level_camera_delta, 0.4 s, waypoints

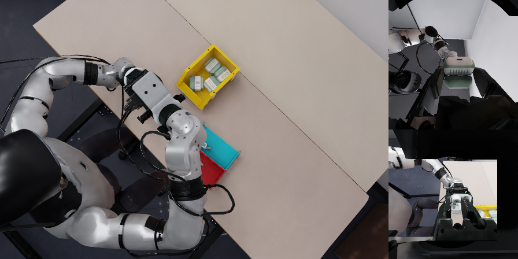R -109 583 177, -56 59 58, 73 2 68, 17. L -102 630 189, 60 -50 -62, 73 3 68, 53. Camera 838, -1 99 17, 100 1 0

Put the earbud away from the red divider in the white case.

R502512499501499500493 L500501500501499501459
